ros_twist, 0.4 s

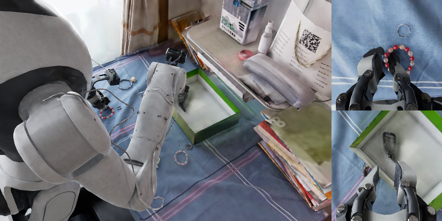R 444 35 134, 48 41 -78, 65 -76 0, 27. L 219 205 15, 41 -3 -91, -7 -100 0, 7. Camera -24 -572 920, 37 53 -77, 83 -56 1

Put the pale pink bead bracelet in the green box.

right_twist: {linear: {x: -0.066, y: -0.132, z: -0.014}, angular: {x: -0.10, y: 0.11, z: 0.01}}
right_gripper: {position: 0.026}
left_twist: {linear: {x: -0.001, y: -0.001, z: 0.012}, angular: {x: -0.01, y: 0.01, z: 0.00}}
left_gripper: {position: 0.000}
